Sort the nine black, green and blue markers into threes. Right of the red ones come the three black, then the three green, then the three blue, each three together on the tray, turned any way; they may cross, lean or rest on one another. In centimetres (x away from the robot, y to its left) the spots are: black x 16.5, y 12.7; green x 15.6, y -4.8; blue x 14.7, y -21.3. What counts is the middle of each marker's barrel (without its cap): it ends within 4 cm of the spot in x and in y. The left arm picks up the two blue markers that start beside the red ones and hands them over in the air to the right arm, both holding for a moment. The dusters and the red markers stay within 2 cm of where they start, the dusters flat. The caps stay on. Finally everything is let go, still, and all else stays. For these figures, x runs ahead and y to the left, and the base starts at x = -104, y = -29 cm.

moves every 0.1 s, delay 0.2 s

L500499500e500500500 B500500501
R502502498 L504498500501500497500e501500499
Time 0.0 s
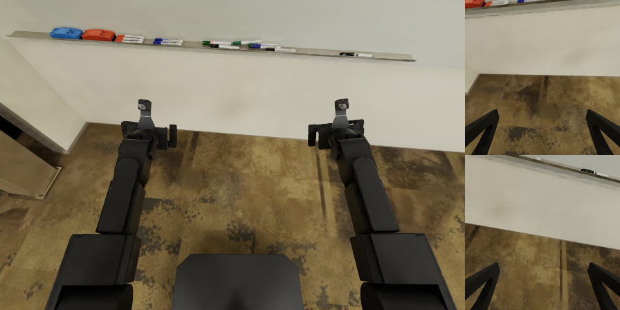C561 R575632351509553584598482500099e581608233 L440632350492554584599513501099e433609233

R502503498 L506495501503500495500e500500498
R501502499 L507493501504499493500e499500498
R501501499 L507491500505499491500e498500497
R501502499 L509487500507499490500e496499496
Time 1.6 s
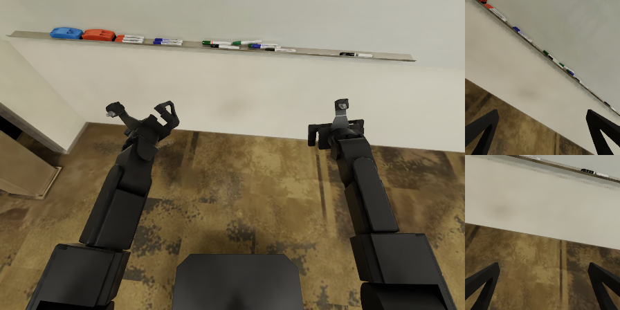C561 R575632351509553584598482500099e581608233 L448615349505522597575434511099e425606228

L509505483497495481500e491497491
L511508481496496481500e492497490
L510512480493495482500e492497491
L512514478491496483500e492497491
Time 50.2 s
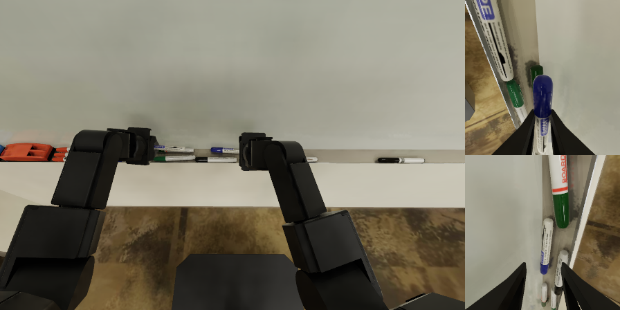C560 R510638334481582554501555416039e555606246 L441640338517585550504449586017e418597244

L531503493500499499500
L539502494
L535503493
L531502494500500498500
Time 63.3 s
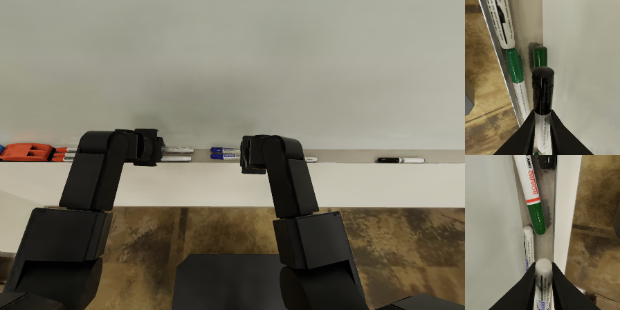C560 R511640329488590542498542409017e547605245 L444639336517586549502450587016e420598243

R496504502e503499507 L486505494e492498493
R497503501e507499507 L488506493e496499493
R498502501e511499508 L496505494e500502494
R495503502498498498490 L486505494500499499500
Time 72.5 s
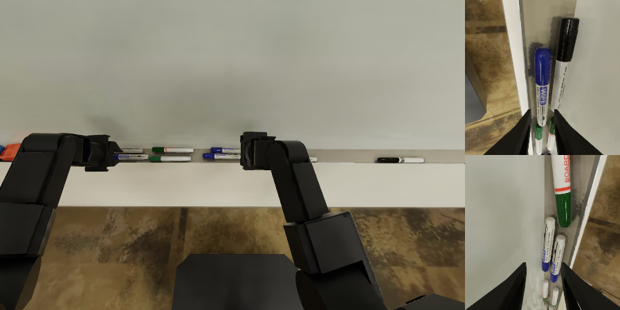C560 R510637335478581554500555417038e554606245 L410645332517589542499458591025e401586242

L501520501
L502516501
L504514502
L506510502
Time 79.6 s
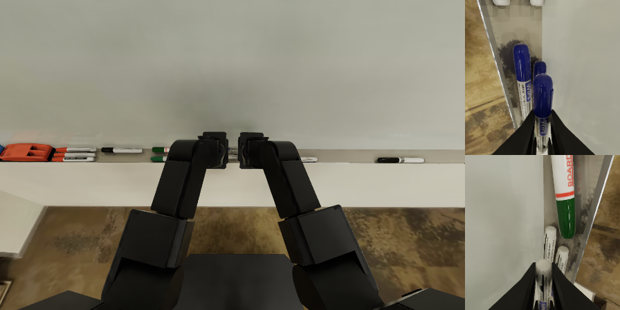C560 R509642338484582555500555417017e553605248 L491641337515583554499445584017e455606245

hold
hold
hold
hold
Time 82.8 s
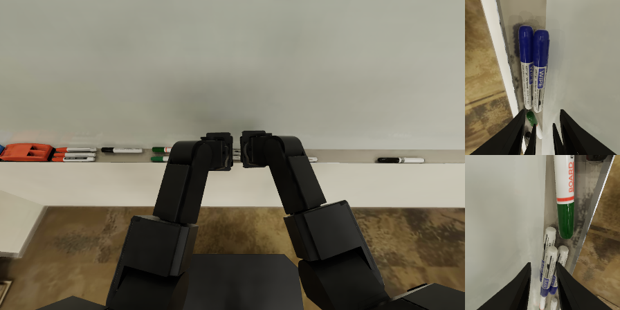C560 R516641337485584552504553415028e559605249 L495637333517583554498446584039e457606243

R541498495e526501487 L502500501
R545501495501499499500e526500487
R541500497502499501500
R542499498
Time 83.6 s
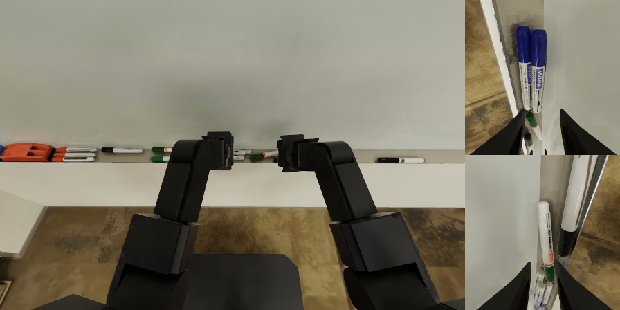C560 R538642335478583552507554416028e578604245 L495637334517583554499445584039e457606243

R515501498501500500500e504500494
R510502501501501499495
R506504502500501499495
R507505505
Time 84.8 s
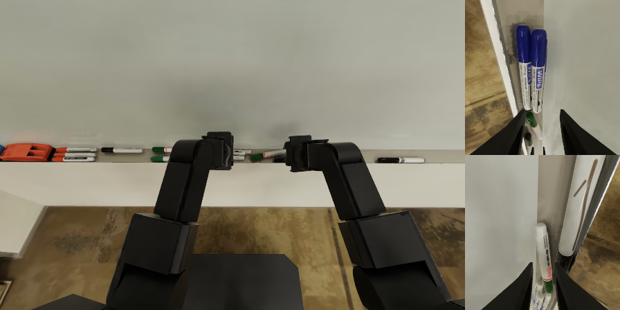C560 R543645337477582552507554416024e581603245 L495637334517583554499446584039e457606243

R505500501
R503500501
hold
hold
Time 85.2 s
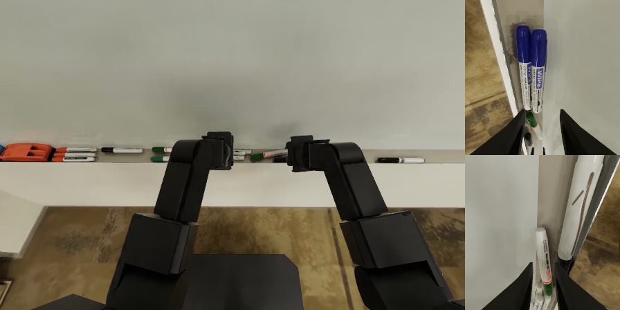C560 R544645337478583552507554416024e581603245 L495637334517583554499446584039e457606243

hold
R502506507
R502512512
R502515509
R500514503
R499511500
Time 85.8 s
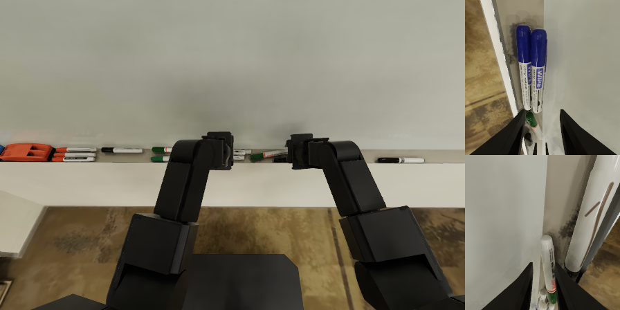C560 R545648341478582553507556417024e582602247 L495637334517583554499446584039e457606243

R499508501
R499504503
R498504502
R498504501
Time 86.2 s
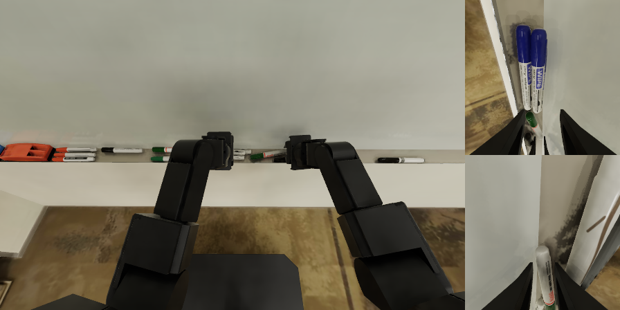C560 R546651342478582552507555417024e582602249 L495637334517583554499446584039e457606243

R498504501
R498504502500499500486
R498505502500499500486
R498504500500499500492
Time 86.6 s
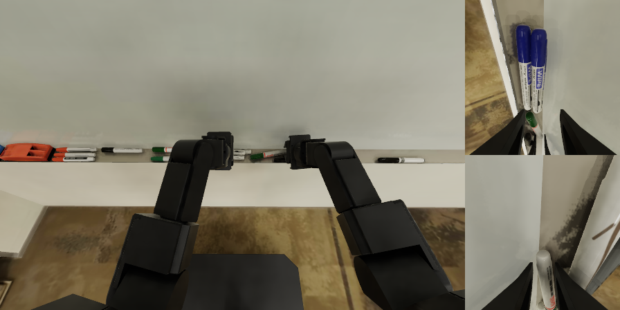C560 R545652343478582553507555417018e582601250 L495637334517583554499446584039e457606243

R499505499499500500494
R499498498499500500494
R499491496499500500494
R496478491500502500490
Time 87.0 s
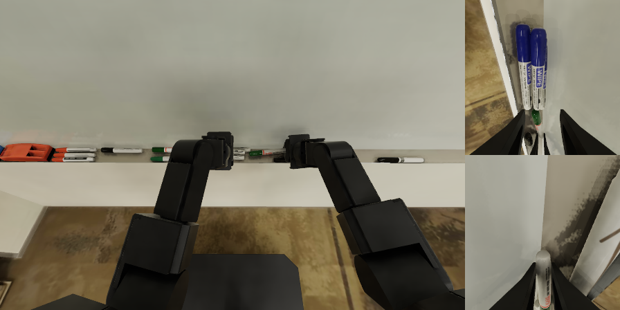C560 R545652343477582553508555417017e582601250 L495637334517583554499446584039e457606243

R491466488502503500490
R474467491503503501504
R454478492503503503500
R443484493502502504500
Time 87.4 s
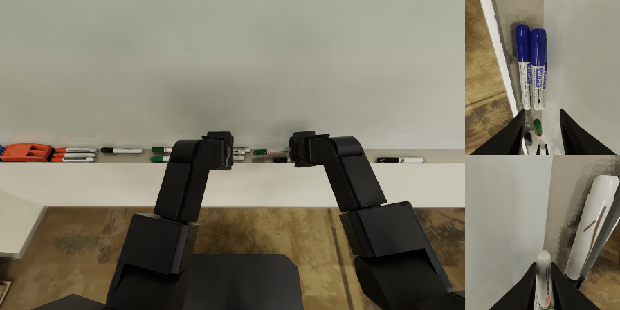C560 R547644340486584552508554416016e579602248 L495637334517583554499446584039e457606243

R462490493501501504500
R469494495501502502500
R471497496501504500500
R457498494500502503500
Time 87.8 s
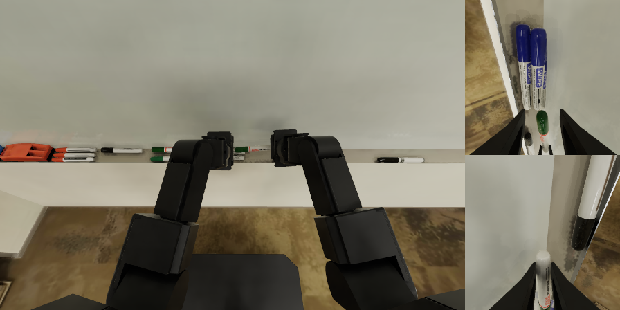C560 R534640339487583554506555417016e566605247 L495637334517583554499446584039e457606243

R459499494499501503500
R477501495
R481503495499501501500e493500500
R480502495e494500500
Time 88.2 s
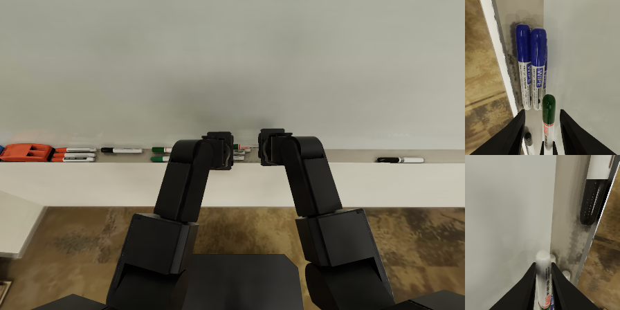C560 R524639339488582555502556417017e559606247 L495637334517583554499446584039e457606243

R477502494
R483501496499500501500
R479500496
R478499496
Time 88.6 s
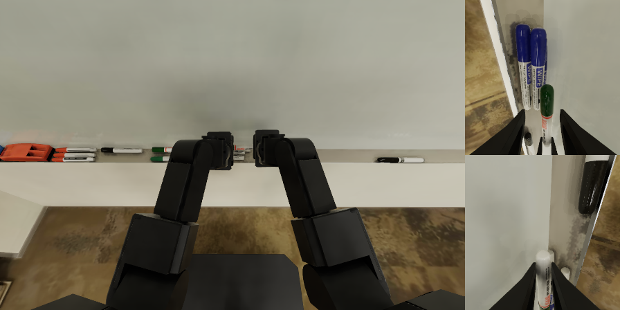C560 R521639338491583556502556417017e558606247 L495637334517583554499446584039e457606243

R481500497499500501500
R483500497
R483500496e496500501
R487499496e499500500
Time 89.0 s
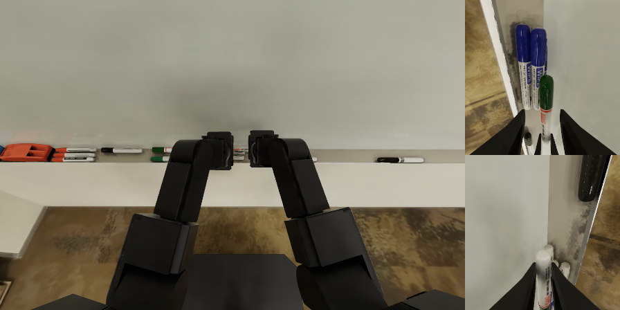C560 R517640338491583555501555417016e555605247 L495637334517583554499446584039e457606243

R490500496
R497501498
R497501498
R497500498
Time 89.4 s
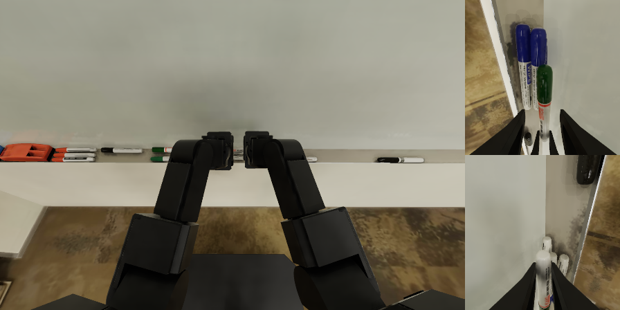C560 R514640337491583555501555417016e554605247 L495637334517583554499446584039e457606244

R497500498
R498500499
R498500499
R498500499
R498500499
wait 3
L502503503
L503506506501499500500
L503508507
L503508505
L503506505499499501500
L503505505499499501492
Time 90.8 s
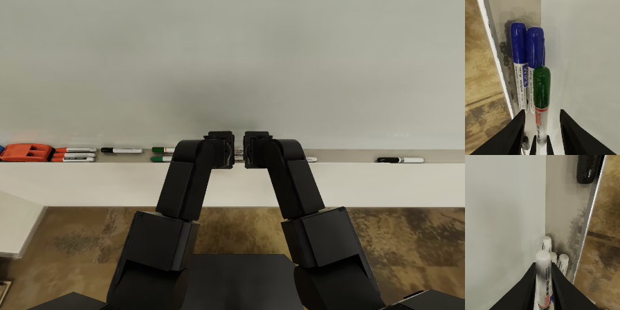C560 R514640337491583555501555417016e554605247 L496639336517582555498445583039e457606245

L504506504500499500492
L502506503
L502505500499500500480
L502502500499501500480
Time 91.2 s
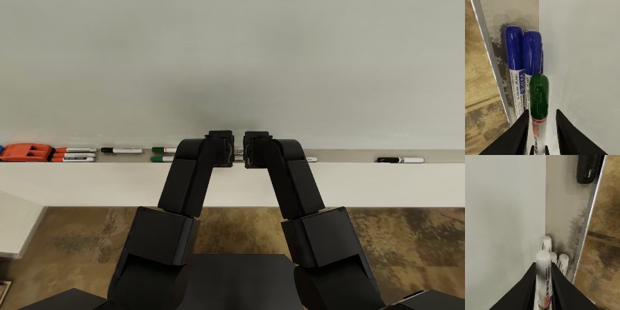C560 R514640337491583555501555417016e554605247 L496641338515582555497445583030e457605246

L502500501500501500490
L502499501500500500494
L503499500500500500494
L503499501500500500494
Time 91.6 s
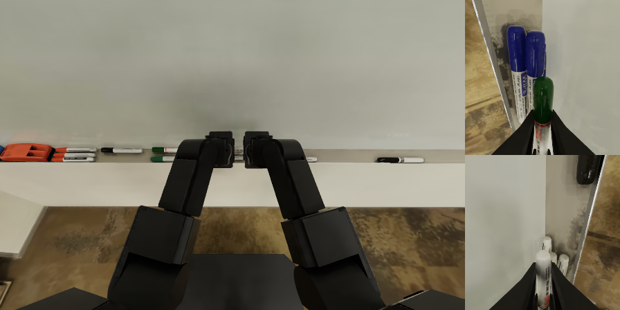C560 R514640337491583555501555417016e554605247 L496642338515583554498445584017e457605246

hold
hold
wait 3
R500500500500500500516 L501500500
R500500500500500500516 L499499501
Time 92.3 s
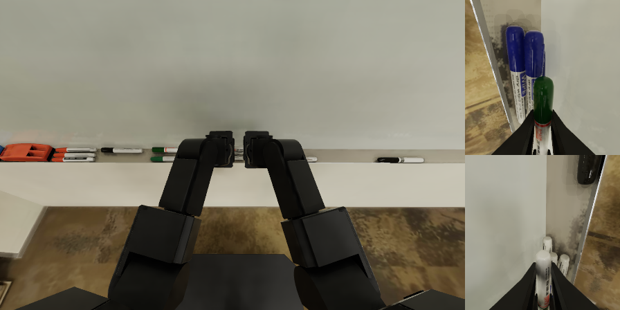C560 R514640337491583555501555417016e554605247 L496642338515583554498445584017e457605247

R507492495500500500512 L491499499
R514484490 L481498499
R521484496502501501469 L467498497500500501490
R527495499501502500469 L456498495
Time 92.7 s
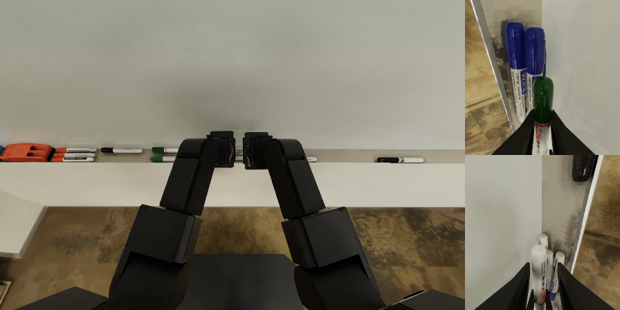C560 R514639335489584553503554416030e554605247 L497642338516583554498446584017e457605247

R527503499499503498482 L460498497500498502504
R529504498498502500500 L464499493
R532503497 L464500491498500499500
R541504499499502499500 L462500490
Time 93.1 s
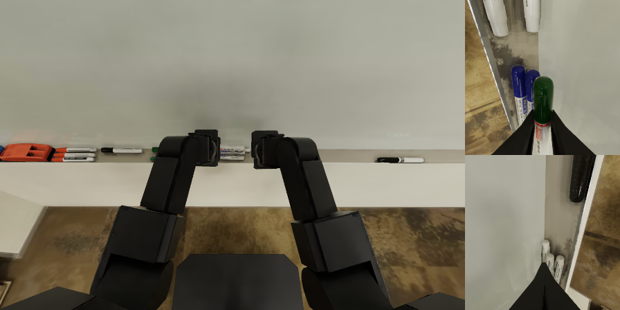C560 R519636334488584553502554416000e558606246 L485640338515583553499446584017e449605246

R544506497497502499500 L452502491499498502500e476499487
R542505497497501500500 L457501489498499501500e478499487
R542503499498502500500 L460501490
R547503499498502499500e522498496 L457500492499499501500
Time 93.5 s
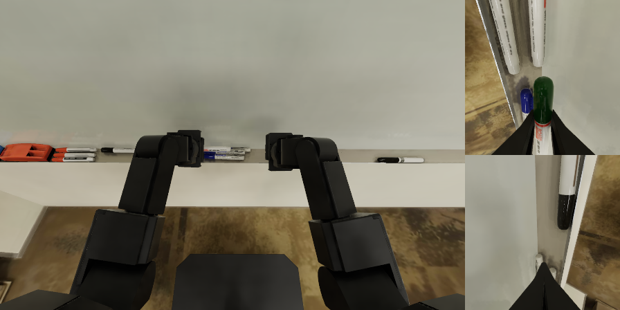C560 R531639333485586549502549413000e567605245 L472640336517584551499448586017e440604244

R544503499498501500500e521497496 L456501491
R543503500498502499500 L458502491498499502500
R546504499497502499500 L461502491498499502500
R547505500497502500500 L464502493
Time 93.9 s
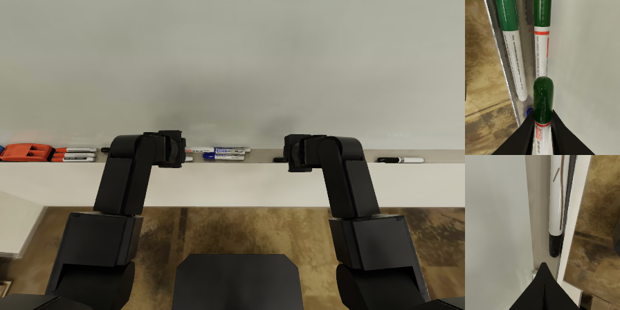C560 R545640332483588545502546411000e576604244 L458639335516585550500449586017e431602243

R539506500497502499500 L469502494e485496493
R535508499497502498500 L478509499e493497499
R529506501498501500500 L487515505
R524511505 L492513502497500500500
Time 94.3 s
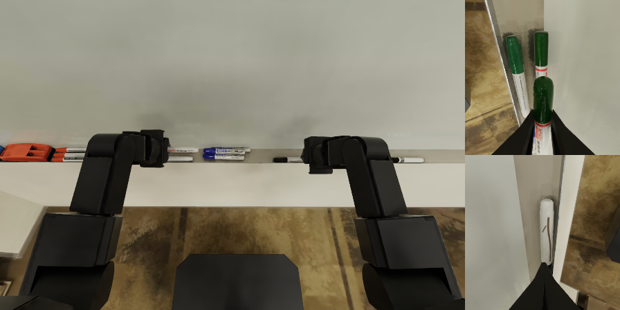C560 R557643330482589541502542409000e586602243 L447639335515585551500449586017e425600242

R518516509e503498506 L495506500
R507517507e495501507 L494498501
R499515505 L495497500
R497510504 L495498500
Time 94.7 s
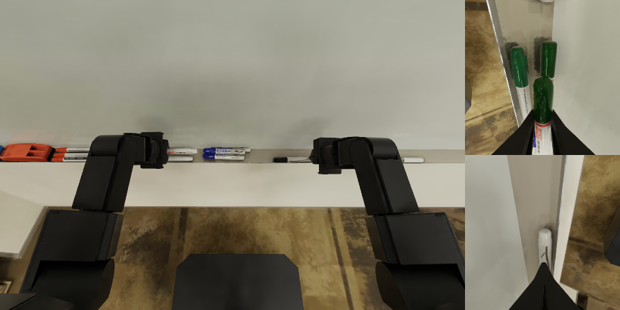C560 R564647333484590541501542409000e589600244 L447643336516586548499451587017e425600243

R499508504 L495497500
R499504505 L496498499
R499503505
R499503505
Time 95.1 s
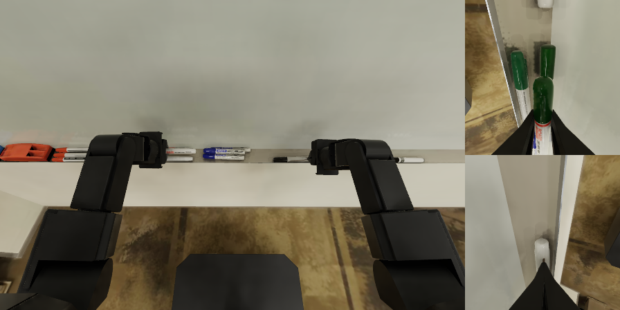C560 R564649334482589541501542409000e589600245 L446643336515586548499451587017e424600243

R499503504
R499500503
R499497502
R499490502
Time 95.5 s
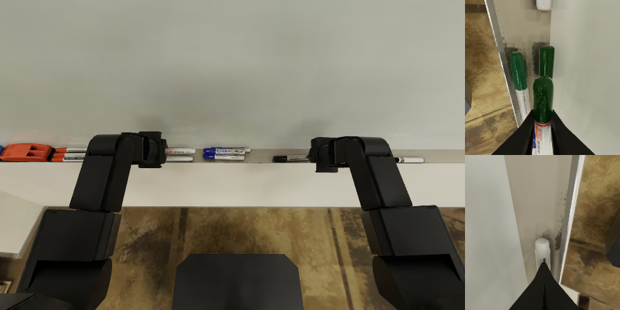C560 R564649335482589541501542409000e589600246 L446642336515586549499451587017e424600243

R499484503
R499479503502500500530
R500476501503500501530
R501481496503499501523
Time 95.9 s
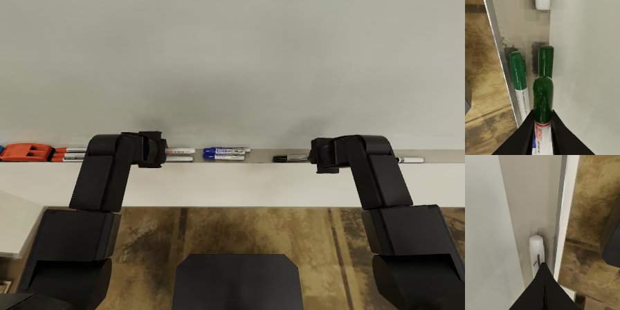C560 R564648333483591538502538408003e589600247 L446642336515586549499451587017e424600243

R504489491503499500505
R507495489
R510500489
R511500499500501499496
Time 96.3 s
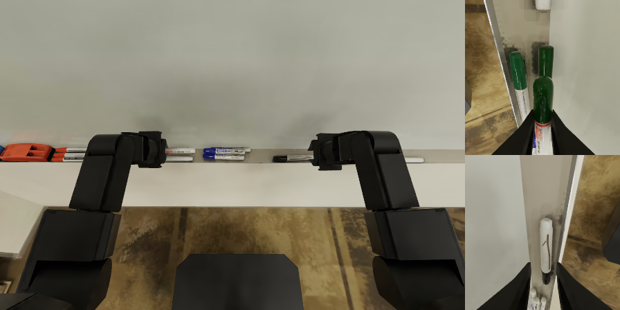C560 R562642331481590540504541409028e589600245 L446642336515586549499451587017e424600243

R509500506
R510503507
R511506506
R511505507
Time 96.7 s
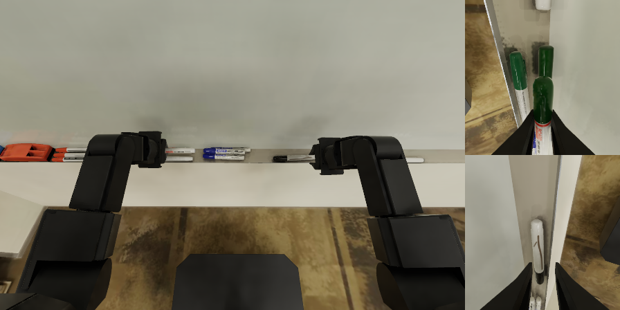C560 R563643330480590540504541409025e590600243 L446642336515586549499451587017e424600243

R510504506
R508503504
R508501503
R508500503
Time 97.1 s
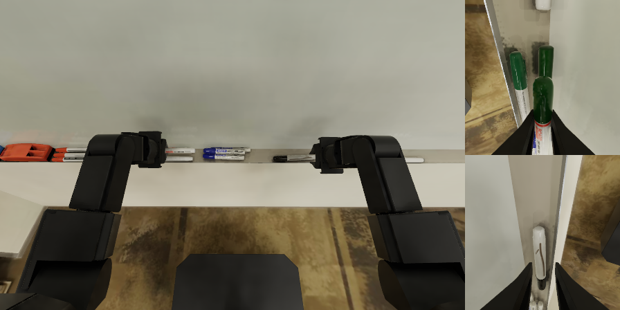C560 R564645332480590539503541409025e591600245 L446642336515586549499451587017e424600243

R508500503
R508500502 L500500500500500500490
R508500502e499500500
R506499502 L500500500500500500504
R502499502
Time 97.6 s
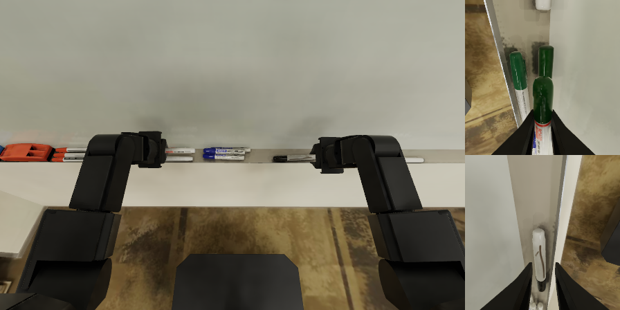C560 R565645332480590539504541409025e591599245 L446642336515586549499451587017e424600243

hold
hold
L500500500500500500490
hold
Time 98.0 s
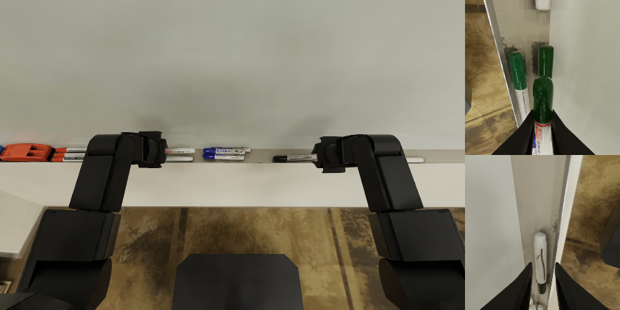C560 R566645332482590540504541409025e591599245 L446642336515586549499451587017e424600243

L500500500500500500504
hold
hold
R498507505 L499508502
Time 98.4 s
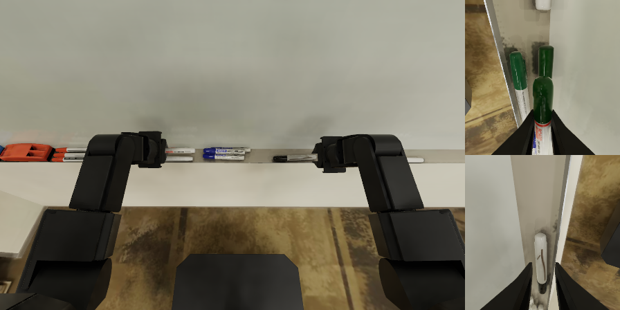C560 R566645332481590540503541409025e591599245 L446642336515586549499451587017e424600243

R497514511501499500500 L498515504500499500490
R497517509 L498520502
R498518503 L498518502498499501504
R499516501 L500512502
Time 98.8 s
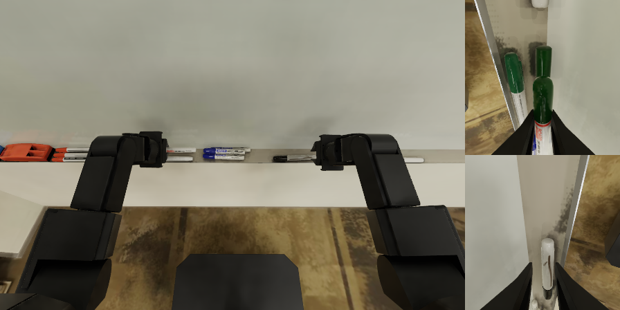C560 R565648336481589542503543410025e590599247 L446645337516585550499450586017e424600243

R499513502 L501508503
R499508502 L501504504
R498505500 L501502504499500500490
R498504499499499499485 L501501503499500500514
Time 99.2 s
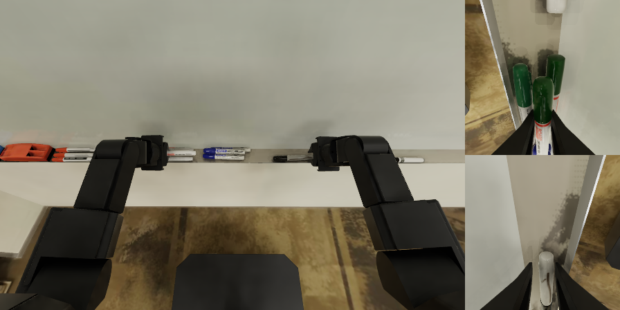C560 R566652338481589541503542409025e590599249 L445649337515586549499451587017e424599243

R498505498499499499485 L501501504500500501507
R497503499499499499492 L501500503500500501511
R497504497499499499493 L501501500
R497497496499498500493 L501494498
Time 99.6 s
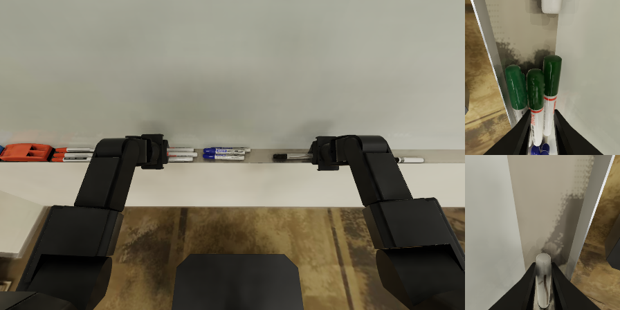C560 R566652338481589541503542409017e590598249 L445648338515586549499451587026e424599244

R497490495499498500493 L500490495
R495477494501499499490 L506481494501500499515
R493465496505500499490 L511475495502500499515
R478467501507500501490 L522478494503500499509
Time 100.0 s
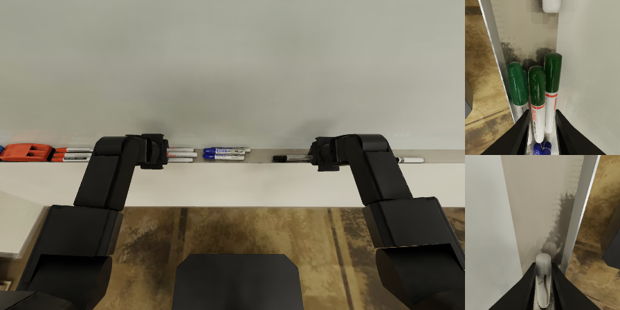C560 R565651336482591537504539408017e590599249 L446646337514587547500452588031e424599244

R465479499506500502490 L535485494503500498500
R458488498504500503490 L538491492502500497500
R460492499504500502490 L535493492
R465495501504501500490 L531494493502500499500
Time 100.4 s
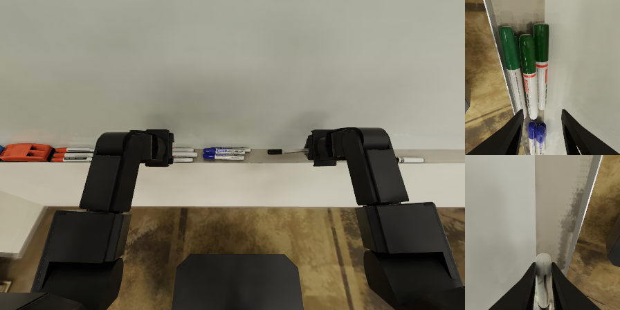C560 R554641337481588543504545411017e582601248 L456639335515585550500450586043e431602243

R463498500504501501490 L534494493
R459498499504500501490 L534495491
R460499498503500501490e478504496 L537494491502500499500
R459498499503499501490e480503498 L538494492
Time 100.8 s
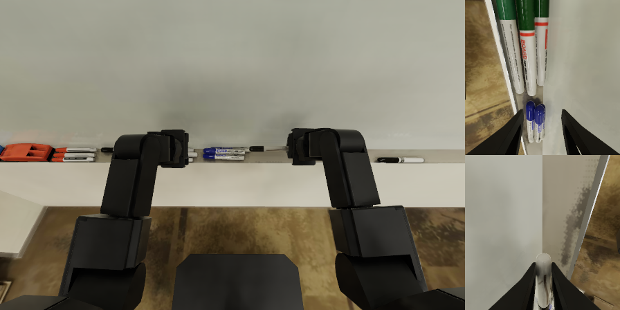C560 R543640338482586547501548412017e572604248 L465637334515585551499448586043e439604242

R459500498503499501490 L537496491
R459501497 L536497494501501499500
R460505494501499501490 L535497494e517502496
R475505495 L523500493e508501496
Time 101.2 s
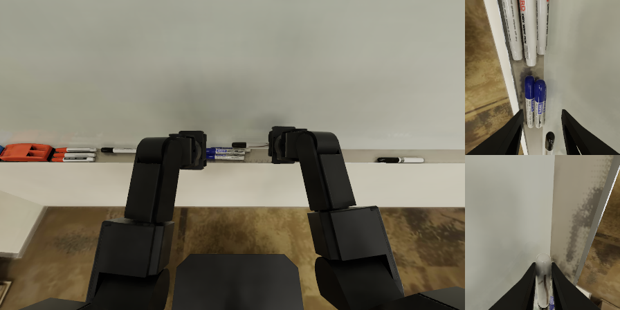C560 R526638339483583553500554416017e562605248 L480634332515584553499447585043e450606241

R482506494 L519502495501501499500
R484505495500500499490e499500498 L518503496
R479503495e498500499 L523503494
R482504494501498500490 L519504494
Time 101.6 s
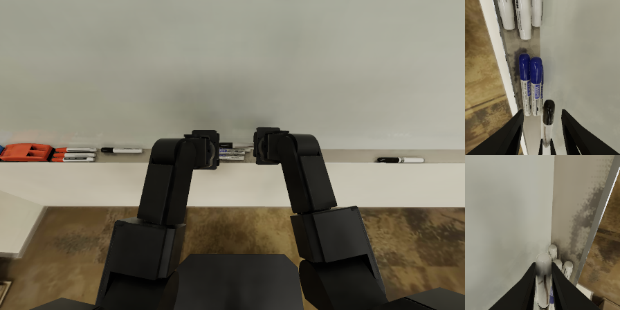C560 R519638340484582555499555417017e556605248 L488633332516582555500444583043e454606241

R492504497 L512505495
R493504494 L507507498499500500496
R496504494 L505509500
R499503495 L504510501
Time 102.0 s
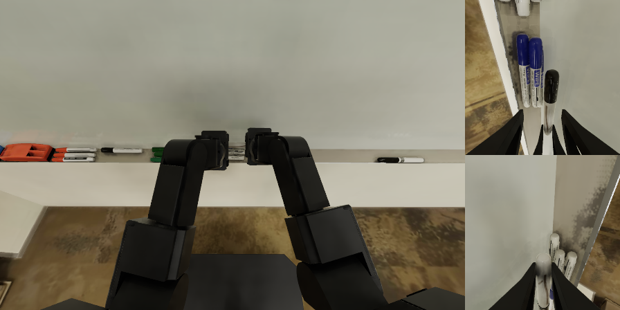C560 R513638339482581555500556417017e555605248 L492633332516582555499444583042e457607241

R499503495 L504508503e496499505
R499503496 L504507504e496499506
R499502496e505500500 L504504505
Re505500501 L498501506
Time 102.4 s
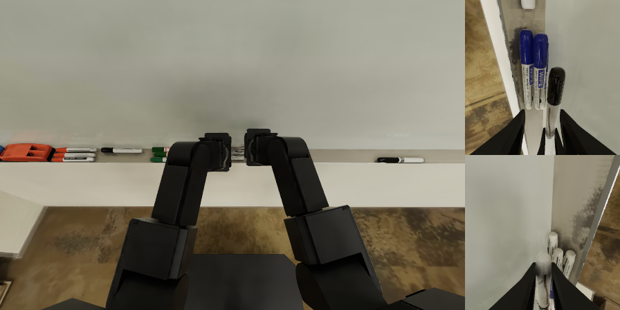C560 R513639339482582555500556417017e555605248 L495636332517582554499445584039e457607242

L498499504
R506501501 L498499503
R506501501 L498499503
R505501501 L498499503
